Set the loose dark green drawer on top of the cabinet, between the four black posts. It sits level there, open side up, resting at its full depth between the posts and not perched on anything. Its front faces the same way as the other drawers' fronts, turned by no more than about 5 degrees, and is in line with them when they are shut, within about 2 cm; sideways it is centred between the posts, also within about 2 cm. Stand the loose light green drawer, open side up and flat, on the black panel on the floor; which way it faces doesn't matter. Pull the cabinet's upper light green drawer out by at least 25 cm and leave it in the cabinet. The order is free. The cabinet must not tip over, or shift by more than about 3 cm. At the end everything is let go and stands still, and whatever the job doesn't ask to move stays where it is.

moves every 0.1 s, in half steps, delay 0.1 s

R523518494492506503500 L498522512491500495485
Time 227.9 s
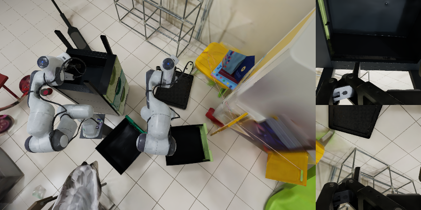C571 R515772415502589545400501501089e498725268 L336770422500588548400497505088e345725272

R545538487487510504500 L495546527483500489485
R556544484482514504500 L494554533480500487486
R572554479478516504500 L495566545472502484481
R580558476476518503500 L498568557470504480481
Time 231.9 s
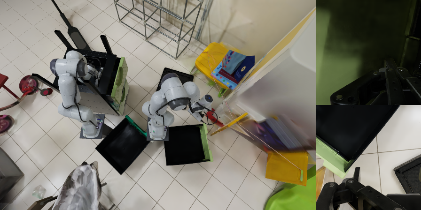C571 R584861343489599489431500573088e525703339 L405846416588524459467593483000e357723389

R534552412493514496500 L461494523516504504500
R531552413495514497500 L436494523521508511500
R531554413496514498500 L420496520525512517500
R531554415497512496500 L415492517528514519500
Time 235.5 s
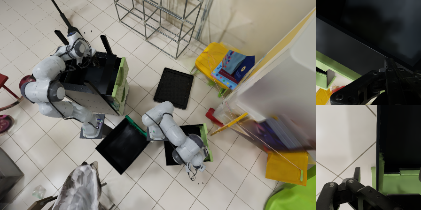C571 R595925242519598503491499600088e548763264 L377801436524595482475524594000e343699336

R518498500 L568492472521528515500
R513498497 L561494473519524515500
R509500496 L564492472520524513500
R509500496 L558492476520524513500
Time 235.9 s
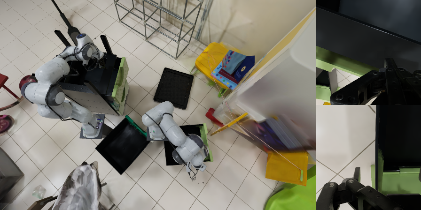C571 R596925243519598503490499600088e548763264 L388801433516598487487515598000e344699333

R509500496 L549492478520522513500
R509500496 L541492481517518511500
R509500496 L533492483515514510500
R508500497 L525492486512512508500
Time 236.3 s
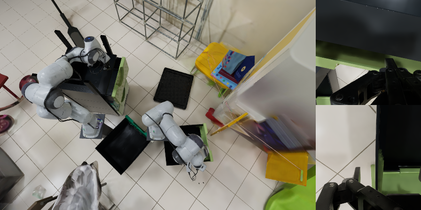C571 R596925242520598502490500599088e548763264 L397801431510599493497508600000e344699331

R505502498 L518492487512510508500
L514492489511508505500
L512492490511506505500
L512492490511506505500
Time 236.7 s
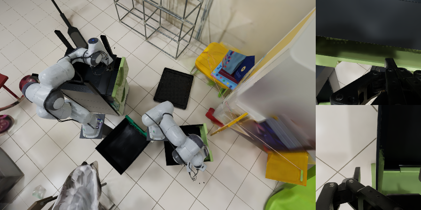C571 R597925242520598502489500599088e548763264 L401801430508600495502505600000e345699330

L512492490511506505500
L510492489509504505500
L505492491507502504500
L496494494507502504500
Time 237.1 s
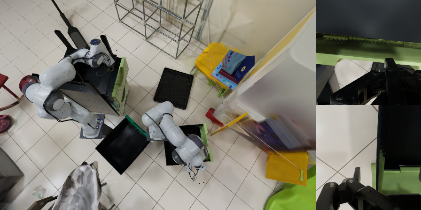C571 R597925242521598502489500599088e547763263 L403801429506600497505503600000e345699330

L494494495505500503500
L494494495505500503500
L494492495
L494492495
L494492495
L494492495
L494492495
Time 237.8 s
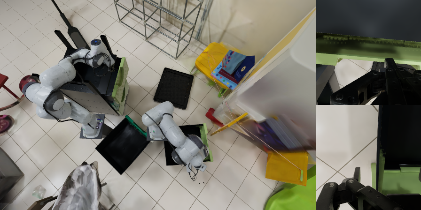C571 R597925242521598502489500599088e547764263 L403801429506600497506502600000e345699329

L496492495
L497494496
L497498496
hold
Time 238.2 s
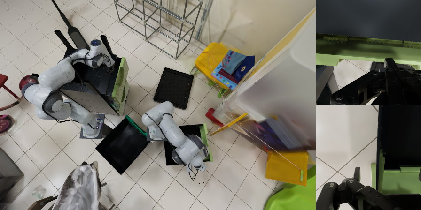C571 R597925242521598502489500599088e547764263 L403799429505600499506500600000e344699328

hold
hold
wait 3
R500518500500500500492 L494522504500506504500
R500536500500500500492 L489544503501512507500
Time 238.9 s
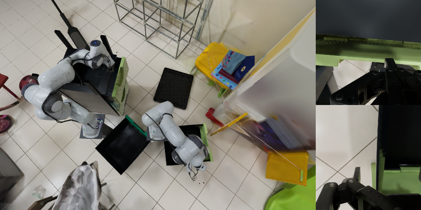C571 R597925242521598502489500599088e547765263 L402800428505600500506500600000e344699328

R502560501500500500481 L488572505500514509500
R503580499500500500488 L490592506500516509500
R502592496500502500477 L495602506499514506500
R503598495497502501488 L498606508498510504500
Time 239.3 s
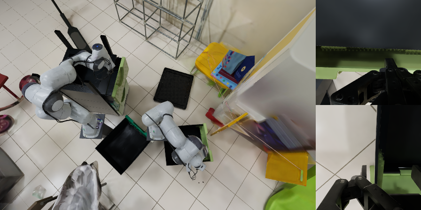C571 R597933244521598503489499599069e548771262 L400810428501600502511498599000e345699330

R504598493497502501477 L517588506496508503500
R504596493497500501487 L531568505496506503500
R506584492497500501482 L557542502497506501500
R507572490497500501493 L579524500
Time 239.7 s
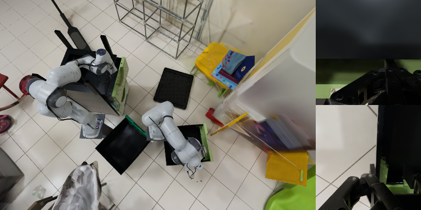C571 R596946244521598503489499599046e548783262 L403821427500600502514498599000e349699335

R507552490497500501460 L594514497
R507534490497500501460 L604508499
R506520492497500501461 L613508500
R505510494499500502477 L617510500
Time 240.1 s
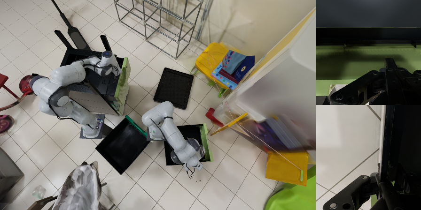C571 R597953243522598502490500599007e548790262 L414821425500600503515497599000e353699338

R502506501499498502493 L617512500494498499500
R502506501499498502493 L617514500493498501500
R502506501499498502493 L617514500493498501500
R502506501 L617514500493498501500
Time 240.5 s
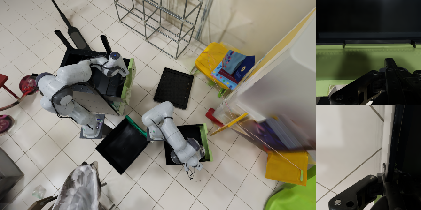C571 R597953243522598502490500599007e548791262 L429821423500600503514497599000e358700342

R502506501 L615514499493500501500
R502506501 L615514499493500501500
R513484500503498504493 L614516498493500501500
R525462499505498503493 L614516498494500504500
